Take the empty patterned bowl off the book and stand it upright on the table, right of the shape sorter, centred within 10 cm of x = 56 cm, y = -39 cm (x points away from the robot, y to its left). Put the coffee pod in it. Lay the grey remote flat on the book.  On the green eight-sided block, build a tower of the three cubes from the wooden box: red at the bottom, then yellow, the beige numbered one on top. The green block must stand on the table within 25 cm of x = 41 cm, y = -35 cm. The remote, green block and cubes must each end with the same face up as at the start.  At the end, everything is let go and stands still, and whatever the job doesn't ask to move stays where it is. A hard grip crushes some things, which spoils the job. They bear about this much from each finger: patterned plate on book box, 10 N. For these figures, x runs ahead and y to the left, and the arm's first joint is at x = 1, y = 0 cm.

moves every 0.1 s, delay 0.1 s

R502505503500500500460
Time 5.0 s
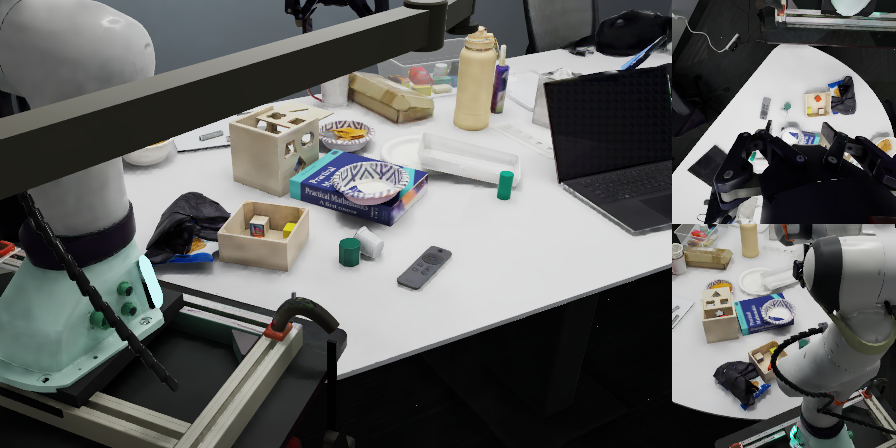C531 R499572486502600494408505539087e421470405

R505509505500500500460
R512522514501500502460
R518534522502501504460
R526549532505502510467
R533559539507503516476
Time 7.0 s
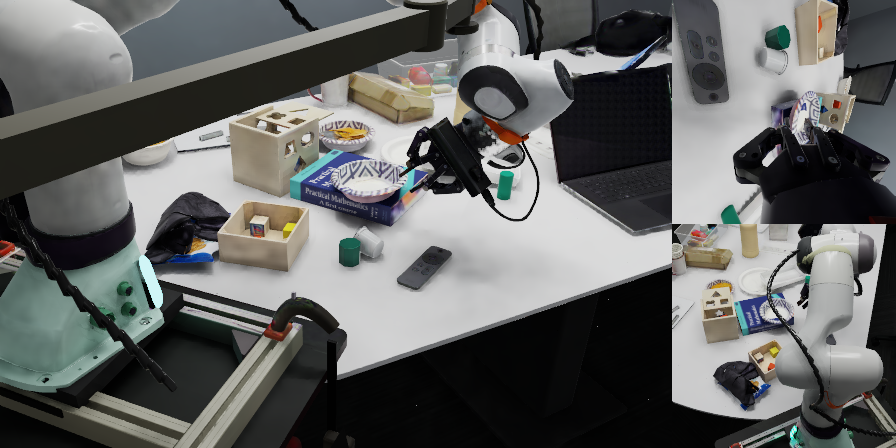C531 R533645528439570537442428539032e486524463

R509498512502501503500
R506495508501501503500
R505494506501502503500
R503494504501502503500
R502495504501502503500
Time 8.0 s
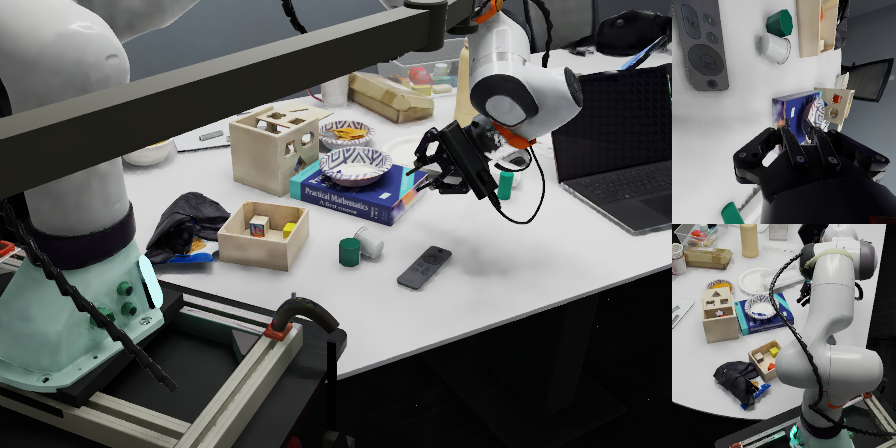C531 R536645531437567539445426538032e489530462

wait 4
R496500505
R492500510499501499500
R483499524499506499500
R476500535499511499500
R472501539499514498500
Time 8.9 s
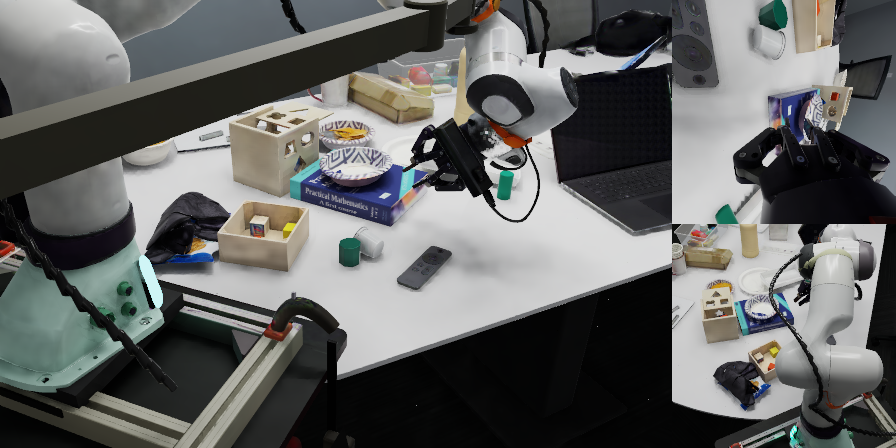C531 R534645537438566543447425540032e488530464

R469499536498514498500
R473497523497510498500
R479495513497507497500
R487494502498505497500
R493494496498503497500
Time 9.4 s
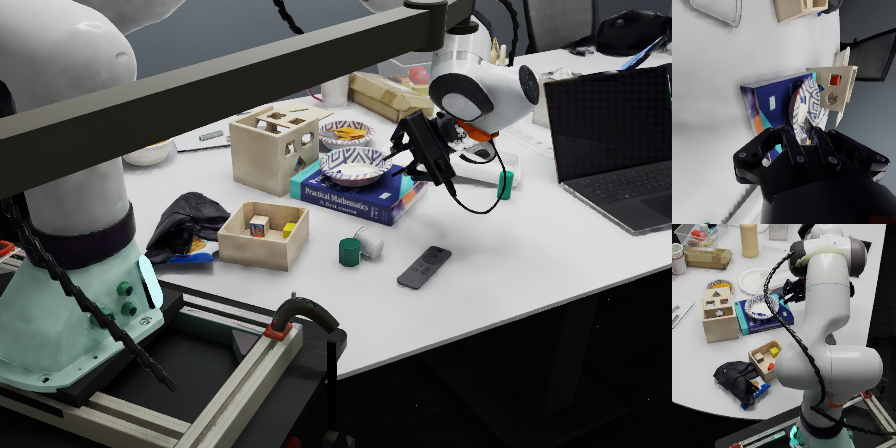C531 R526646550443566549452425545032e484527468

R496496492498503498500
R497497492498502498500
R497497492499502498500
R497497493499502497500
R496497493
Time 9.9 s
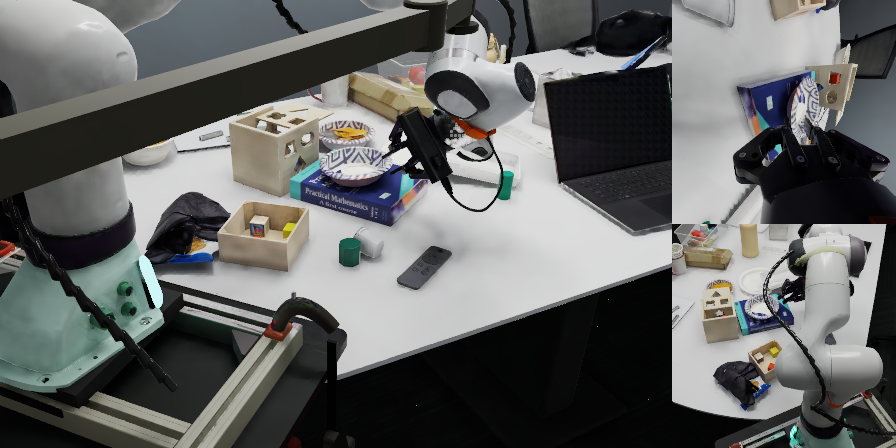C531 R526645550444567550452426547032e483525468

R494499493
R492502494
R493505496
R496506498
R499504500
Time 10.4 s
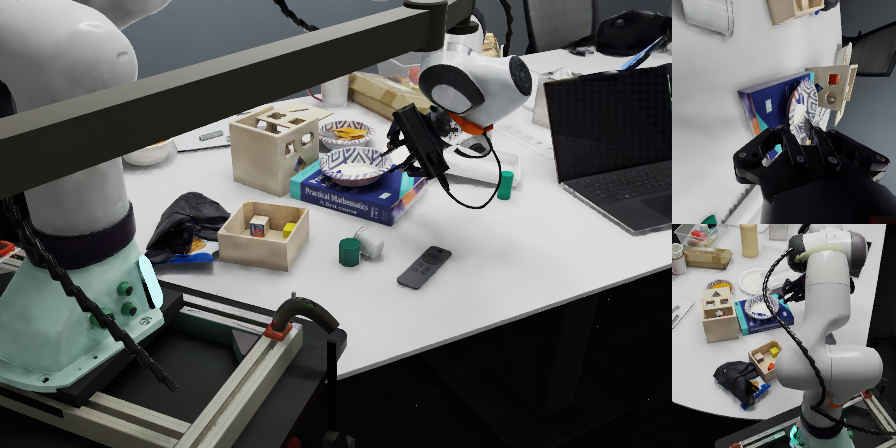C531 R524644548446568549452427548032e482521467

R502502502
R503501502
R503501502
R503501502
R503501502
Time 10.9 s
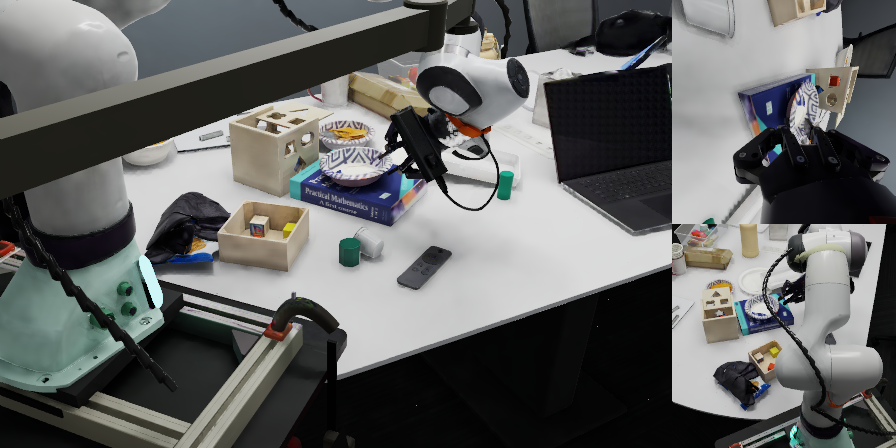C531 R524644548446568549451427548032e481521467

R503501502
R503501502
R503501502
R502501501
R501502500
R501503500
R501503500
R501502500
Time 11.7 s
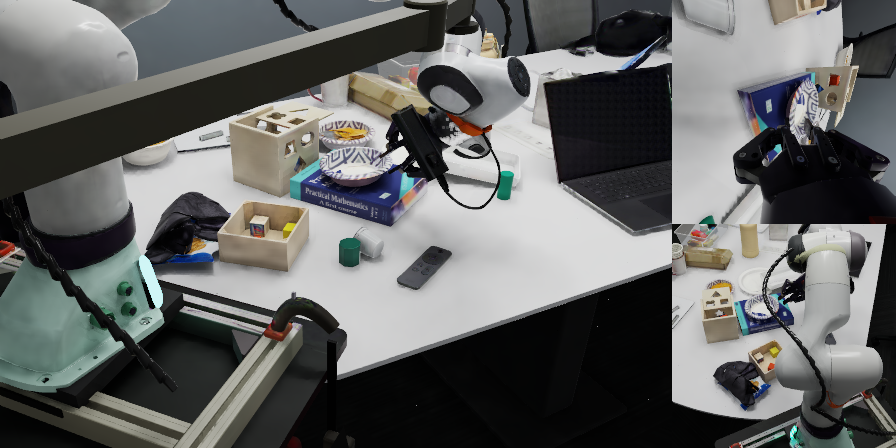C531 R525644548446568549451427547032e481521467

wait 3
R500498499
R499498499
R499499499
R498499499
R498499499
R498503500
R497507500
R494512503
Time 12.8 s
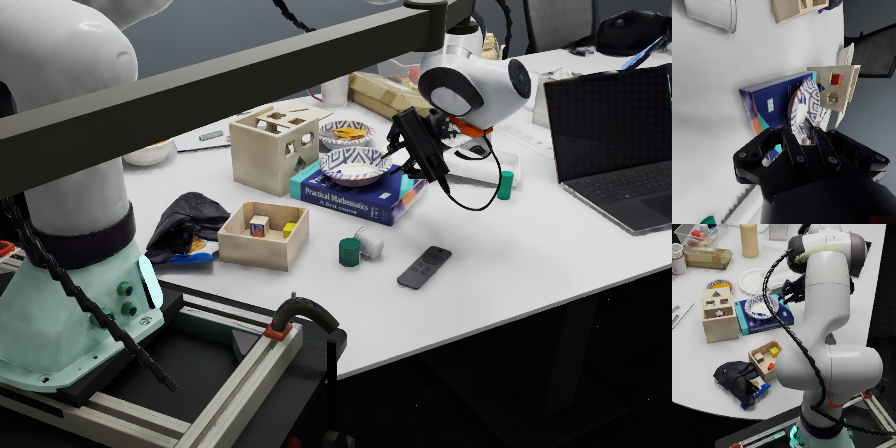C531 R525645548446568549451427547032e482523468

R491517507
R488519512500500501489
R487520516500500500489
R488519517500500499492
R491517516
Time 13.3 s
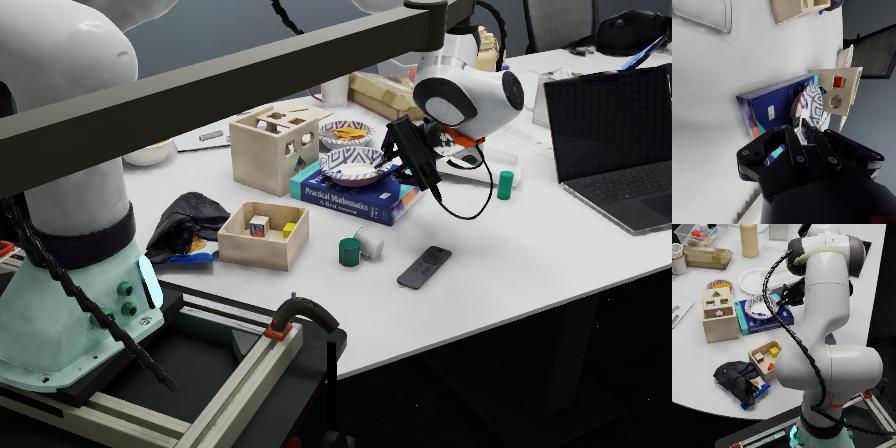C531 R521650550443566549453425547021e482525469

R494515514
R496512512
R498511511
R498511510
R498511510
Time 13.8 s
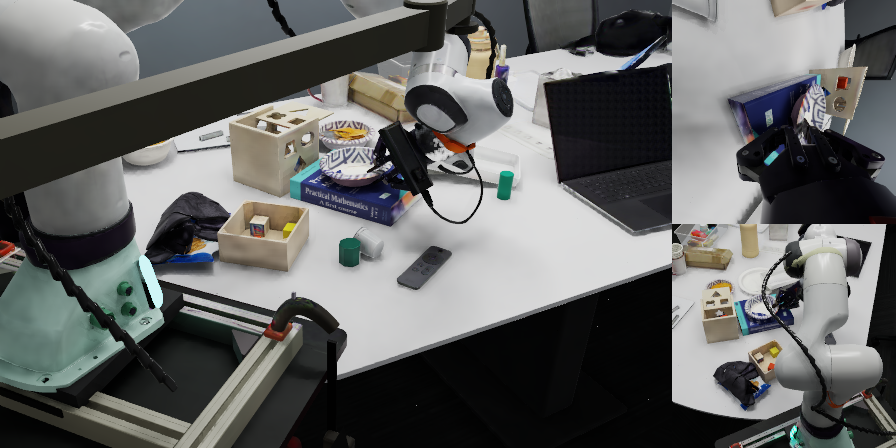C531 R518653553443566549453425547021e482528470

R498511509
R499510508
R500508507
R501506507500501497500
R502505506500501497500
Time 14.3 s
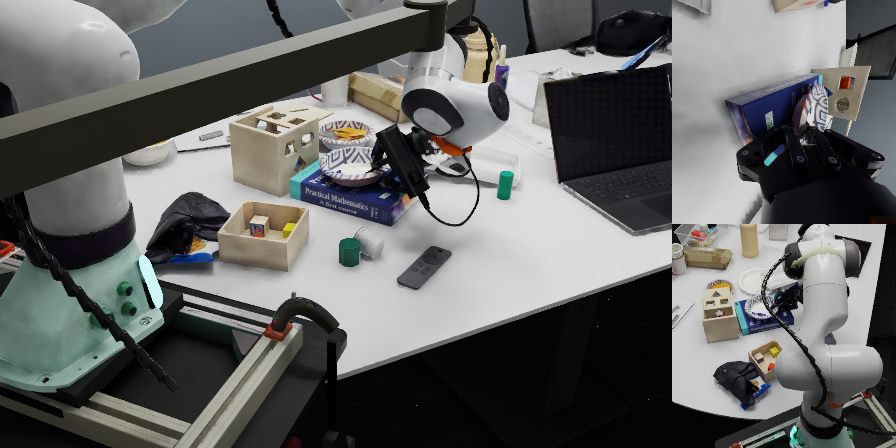C531 R517655553443566549453425547021e482529471

R502504506500501497494
R500504505500501498494
R499503503500500499495
R500502501
hold
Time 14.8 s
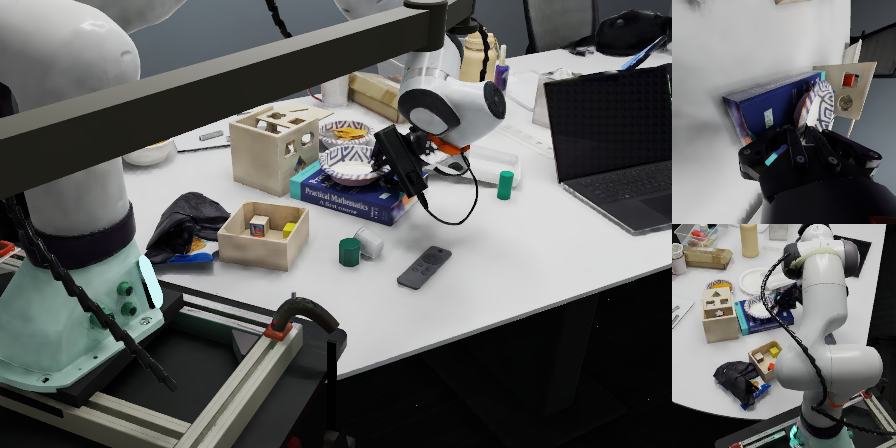C531 R517656555445568549452426548015e481530472

hold
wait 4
R499497500
R498493501
R497487502
R495481503
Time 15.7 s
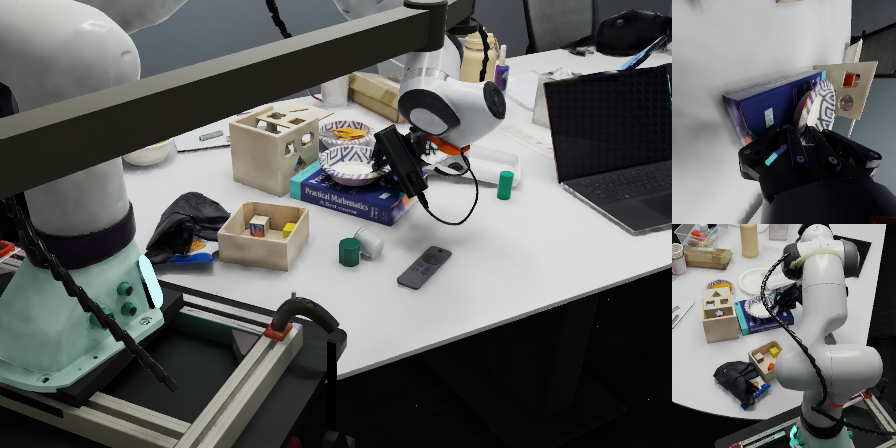C531 R518656556445568549452427547015e481529472

R497474501
R499468498
R509468490499502501500
R519471481499503501500
R530477469498508502500
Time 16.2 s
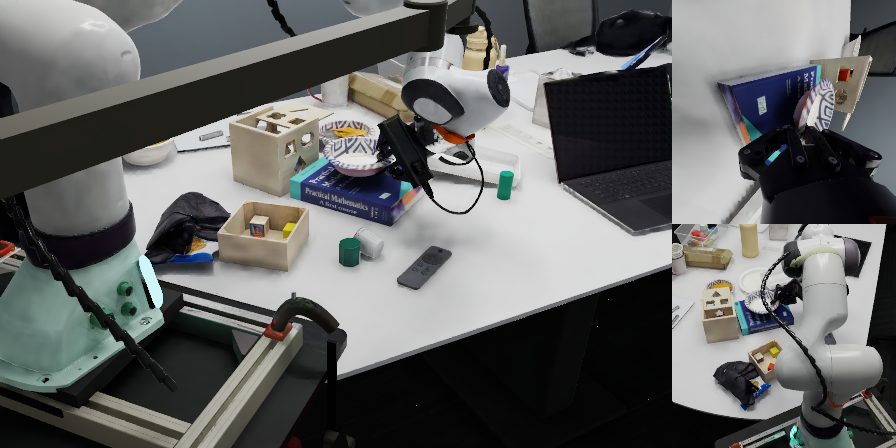C531 R522650557448569551450427547015e482527470

R538482461498512503500
R542486457499516504500
R542489457499519504500
R541491458500521504500
R540494459499522503500
